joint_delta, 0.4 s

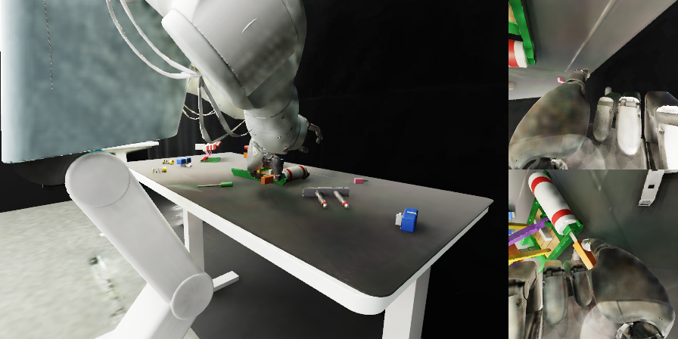R joints 17 -53 44 103 141 -31 18, 383 -143 27, 72 16 -68, 15 -99 -7, 12, tips -33 -86 198, -30 -102 197, -18 -75 101, 2 -78 93, 20 -85 82. L joints 76 -1 -18 42 -106 -13 -25, 645 -71 101, 48 -17 -86, 85 -13 50, 51, tips -52 71 198, -51 132 199, -21 77 100, 0 79 94, 18 86 83. Camera -139 -683 200, 63 75 -19, 77 -64 0

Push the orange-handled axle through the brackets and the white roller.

R502503500493499494498488t500500500i500500500r500500500 L500500500500500500500503t500500500i500500500
